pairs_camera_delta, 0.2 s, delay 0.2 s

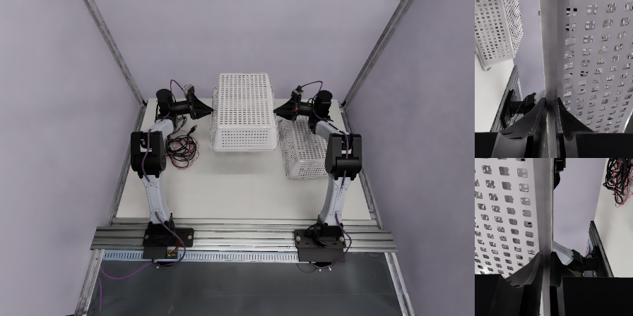R 168 -201 958, -98 -19 11, 0 48 87, 8. L -116 -207 964, 97 -19 11, 0 -49 -87, 8. Camera 972, 0 -50 -87

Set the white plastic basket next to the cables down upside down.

R: position x=-7 y=+10 z=+9 rotation rx=-2.1 ry=-0.4 rz=-0.7 grip=-8 | L: position x=+4 y=+2 z=+10 rotation rx=-1.7 ry=-0.5 rz=-0.9 grip=-8
